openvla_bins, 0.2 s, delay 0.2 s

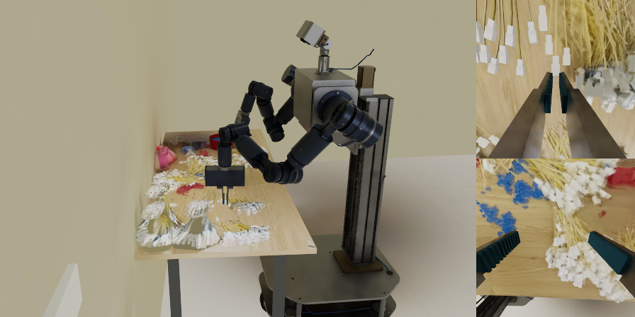R -17 -78 2332, -31 91 29, -11 -34 94, 92. L -53 179 1901, 0 89 45, 100 0 1, 9. Camera 855, 0 -94 -34

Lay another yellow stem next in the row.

128 128 128 128 128 128 254 128 128 128 128 128 128 5
